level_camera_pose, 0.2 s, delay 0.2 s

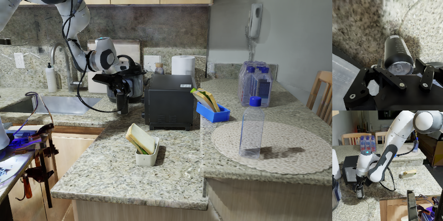R -244 420 1405, 19 95 23, -78 0 63, 82. Camera 512, 0 33 94, 100 0 0
R439605601519595523422500563082

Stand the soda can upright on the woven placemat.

R439605601518596523422500562027
